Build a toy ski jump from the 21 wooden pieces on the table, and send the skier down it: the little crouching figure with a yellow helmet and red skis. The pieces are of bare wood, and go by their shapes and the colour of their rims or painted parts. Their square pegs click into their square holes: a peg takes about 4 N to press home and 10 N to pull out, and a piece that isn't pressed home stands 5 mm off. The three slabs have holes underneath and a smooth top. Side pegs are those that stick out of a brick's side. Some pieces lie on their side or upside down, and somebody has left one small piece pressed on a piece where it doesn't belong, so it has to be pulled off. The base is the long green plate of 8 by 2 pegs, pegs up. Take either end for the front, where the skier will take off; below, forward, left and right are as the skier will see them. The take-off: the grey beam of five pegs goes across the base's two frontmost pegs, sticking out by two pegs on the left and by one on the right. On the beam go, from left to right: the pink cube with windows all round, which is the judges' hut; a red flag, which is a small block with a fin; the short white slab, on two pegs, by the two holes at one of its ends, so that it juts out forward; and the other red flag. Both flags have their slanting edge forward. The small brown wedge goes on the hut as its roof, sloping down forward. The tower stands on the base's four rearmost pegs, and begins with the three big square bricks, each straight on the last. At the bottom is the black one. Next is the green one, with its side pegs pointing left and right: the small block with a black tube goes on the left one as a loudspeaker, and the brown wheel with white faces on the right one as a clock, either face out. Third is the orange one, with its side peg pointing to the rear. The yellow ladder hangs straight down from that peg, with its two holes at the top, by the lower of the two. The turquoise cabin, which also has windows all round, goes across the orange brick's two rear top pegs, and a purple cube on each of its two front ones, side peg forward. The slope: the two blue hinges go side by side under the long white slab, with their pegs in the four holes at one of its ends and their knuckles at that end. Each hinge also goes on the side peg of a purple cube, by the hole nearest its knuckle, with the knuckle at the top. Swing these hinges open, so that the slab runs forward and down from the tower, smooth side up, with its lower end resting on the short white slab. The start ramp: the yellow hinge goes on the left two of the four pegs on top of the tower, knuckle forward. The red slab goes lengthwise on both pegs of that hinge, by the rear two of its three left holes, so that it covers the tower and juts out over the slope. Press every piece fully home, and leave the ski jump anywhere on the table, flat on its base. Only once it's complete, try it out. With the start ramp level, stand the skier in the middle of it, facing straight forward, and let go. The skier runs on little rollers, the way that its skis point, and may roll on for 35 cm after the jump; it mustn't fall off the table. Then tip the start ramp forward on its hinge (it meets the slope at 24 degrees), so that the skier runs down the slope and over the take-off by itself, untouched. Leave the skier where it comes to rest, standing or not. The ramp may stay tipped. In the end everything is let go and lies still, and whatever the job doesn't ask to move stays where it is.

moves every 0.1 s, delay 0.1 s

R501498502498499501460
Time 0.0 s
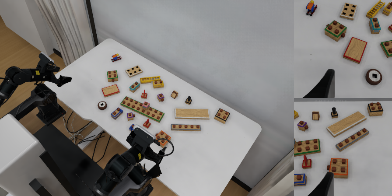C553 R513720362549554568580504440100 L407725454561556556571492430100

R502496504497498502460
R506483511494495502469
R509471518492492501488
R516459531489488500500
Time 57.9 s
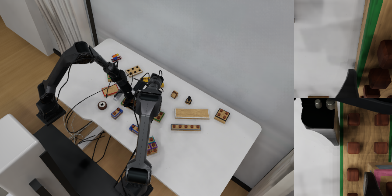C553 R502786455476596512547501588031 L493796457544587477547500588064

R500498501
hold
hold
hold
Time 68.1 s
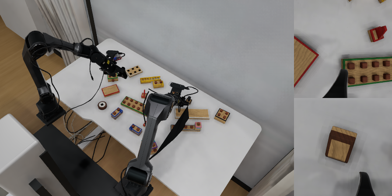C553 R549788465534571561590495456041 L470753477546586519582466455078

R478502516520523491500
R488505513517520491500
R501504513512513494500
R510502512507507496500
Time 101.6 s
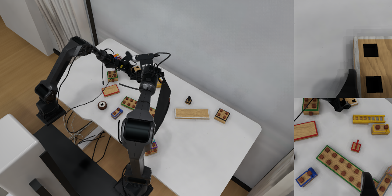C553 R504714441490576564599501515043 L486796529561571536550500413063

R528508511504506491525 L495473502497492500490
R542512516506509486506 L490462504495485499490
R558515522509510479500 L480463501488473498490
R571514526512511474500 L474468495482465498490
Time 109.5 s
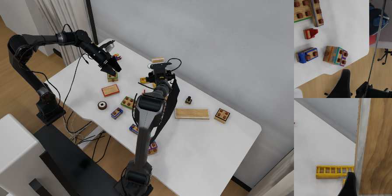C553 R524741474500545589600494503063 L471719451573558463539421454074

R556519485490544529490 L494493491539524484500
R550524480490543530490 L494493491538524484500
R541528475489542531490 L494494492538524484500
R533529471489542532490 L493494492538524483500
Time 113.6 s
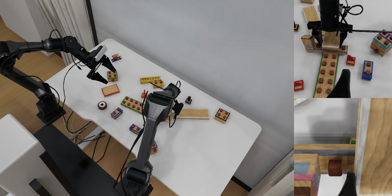C553 R522787440477596513453500412063 L465716441575558470463500407074

R500506499
R500506499
R500504499
R500502499
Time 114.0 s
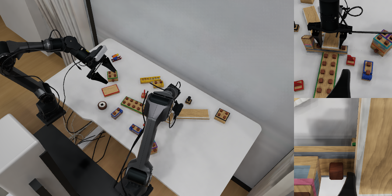C553 R522788440477596513453500412063 L465716441575558470463500407074

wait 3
R499510495498500500490
R498520491496499500490
R498524487494499501490
R497528483493498501490
R496530480492498501490
R500500500500500500490
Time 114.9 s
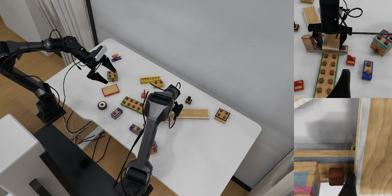C553 R522790440477596513452500412063 L465716441575558470463500407074

R500500500
R499503498
R500503498
R500503498499499500514
R500503498499499500505
R500503498
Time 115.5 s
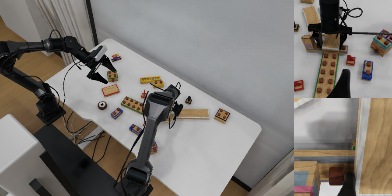C553 R522790440477596513453500412067 L465716441575558470463500407074

R500502498
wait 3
R501494498
R503488498
R506472498500499499500
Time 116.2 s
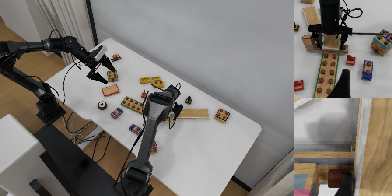C553 R522790440476596512453500412068 L465716441575558470463500407074

R508456499501497499500
R505448510504484495500
R501447520507472491500
R494458527509462487500
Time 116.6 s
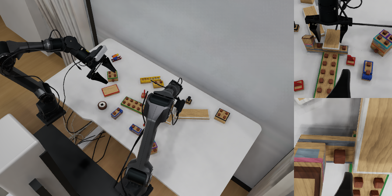C553 R524779441478597512461502408068 L465716441575558470463500407074

R487468530510456486500
R482478532510454485500
R481484532509453485500
R479490531508453485500
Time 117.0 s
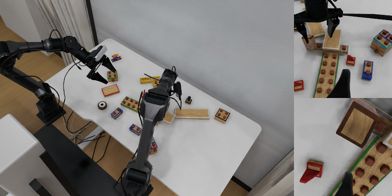C553 R521770450486598515508516402068 L465716441575558470463500407074

R478491531507453484500
R475491530507453484500
R474491530507454484500
R472493529506454483500
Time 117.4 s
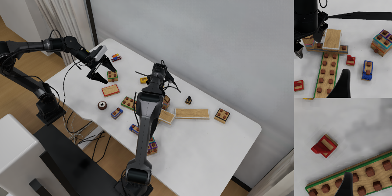C553 R514769460493598518558518421068 L465716441575558470463500407074

R471494529506454483500
R472502528505457483500
R472509527505460484500
R479520522504470488500
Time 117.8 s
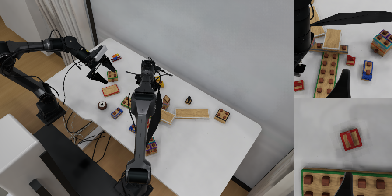C553 R505771469500598521591509460068 L465716441575558470463500407074

R485526519504478491500
R493521516504488495500
R497514513504494497500
R499502511504498499500
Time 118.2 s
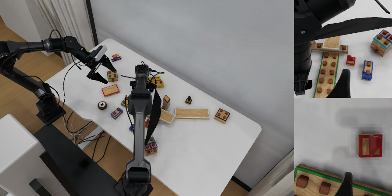C553 R501781472503598521599501483068 L465716441575558470463500407074

R499495510504499499500
R499491509504499499500
R499491509504499499500
R499491508504500499500
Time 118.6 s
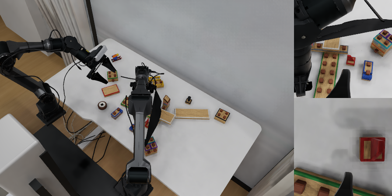C553 R501783472503598522599501484068 L465716441575558470463500407074

R499491508504500499500
R499492507
R498493505
R498495503
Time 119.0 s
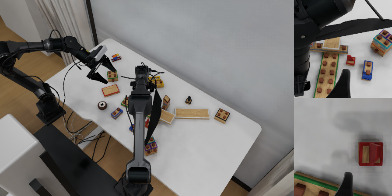C553 R501782474504597524599500484068 L465716441575558470463500407074

R498497501
R499498500
hold
hold
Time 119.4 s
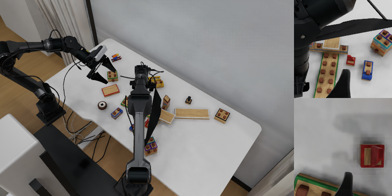C553 R500781475504597525599500484068 L465716441575558470463500407074

R500501498
R500502498
R500502499
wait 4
R501506501499500501460
R501512503499500501460
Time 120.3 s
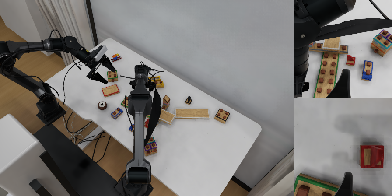C553 R500781475504597526599500484060 L465716441575558470463500407074

R502517505499500501475
R501521505499500501495
R501519504
R501516504
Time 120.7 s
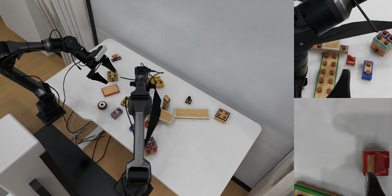C553 R500786476504597525599500484028 L465716441575558470463500407074

R501511503
R500507503
R500504503
R500502503
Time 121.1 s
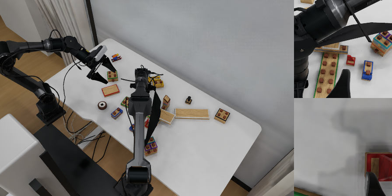C553 R500790477504597524599500484028 L465716441575558470463500407074

R500501502
R500501502
R500501502
R501501502
R501500502
hold
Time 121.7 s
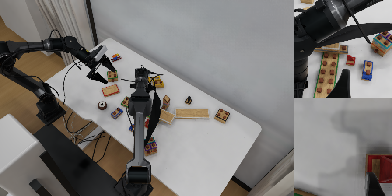C553 R500790477504597524599500485028 L465716441575558470463500407074

hold
hold
hold
R500501500500500500472
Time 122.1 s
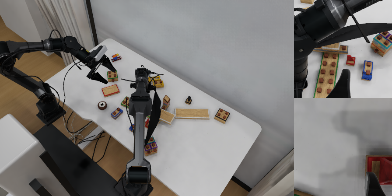C553 R500790477503597525599501485028 L465716441575558470463500407074

R500500500500500500472
R500500500500500500487
hold
hold
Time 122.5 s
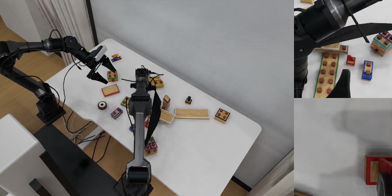C553 R500790477503597525599501485005 L465716441575558470463500407074

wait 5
R500494500 L502497503
R500487500 L504494505
R500473506502499500496 L509487511
R501459511504499500496 L513480517
R507441514507494499496 L514479521
R513429513509489497496 L512480521
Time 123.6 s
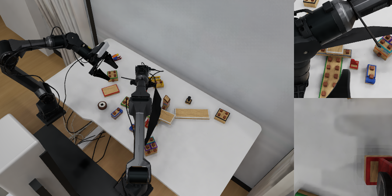C553 R501783480503596528599501486005 L468712444576558470463500407074

R523433501507480495496 L508485517
R530442491504473493496 L505490512
R534460477500468491496 L503495507
R534477468496466491496 L501497505
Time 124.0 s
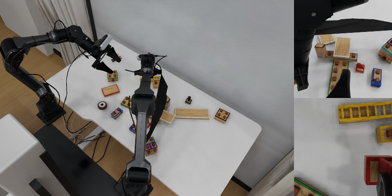C553 R508761482500593537600497509005 L471708449576558470463500407074

R530489460494465491496 L500498504
R527493456494464493496 L500499503
R523496451494464494496 L500499503
R520497449494464496496 L500499503
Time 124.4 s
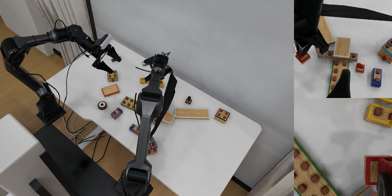C553 R519757470494595531588490546005 L471707449576558470463500407074

R515505447494464498496 L500499503
R512512447493464500496
R507529455493469503496
R504543464492474505496
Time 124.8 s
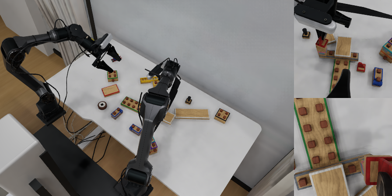C553 R526759455486596523563491577005 L471707450576558470463500407074

R502546480493483505496
R501545492494491504496
R501533500496496503496
R502520506
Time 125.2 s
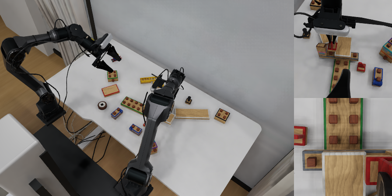C553 R527773448478597512548500588005 L471707450576558470463500407074

R502508506
R501502502
hold
R499501498
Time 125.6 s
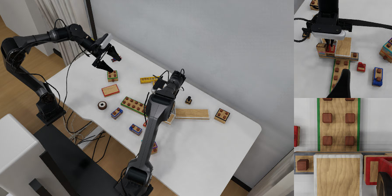C553 R528776450478597512547500588005 L471707450576558470463500407074

R498501499
R498501499
R498501499
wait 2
R501502500
R504504501499501500496
R503505500
R502504499
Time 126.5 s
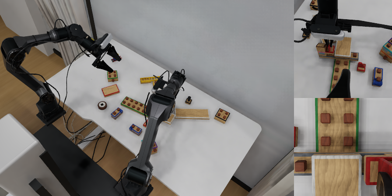C553 R529777450478597512547500588005 L471707450576558470463500407074

R502502499
R502501499
hold
hold
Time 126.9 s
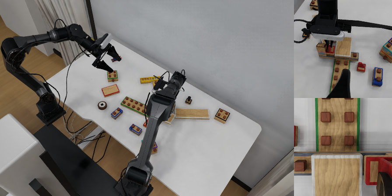C553 R529778450477597512547500588005 L471707450576558470463500407074

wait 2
R501502500
R500504500
R500506500
R500507500
R500508500
R500508499
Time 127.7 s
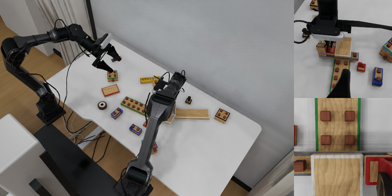C553 R529779450477597511548501588005 L471707450576558470463500407074

R500507499
R499505499
R499504499
R499504499
R499504499
R500504499
R500504499
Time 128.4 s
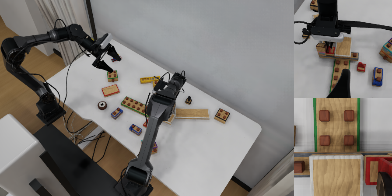C553 R529780450477597512548501588005 L471707450576558470463500407074

R500503499
hold
hold
R499507496498500500496
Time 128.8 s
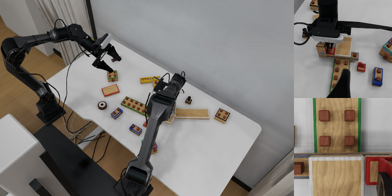C553 R529781450477597512548501588005 L471707450576558470463500407074

R499515493497500500496
R499518491496500501496
R498521488494499501496
R498523487493499501496
R498525485493500501496
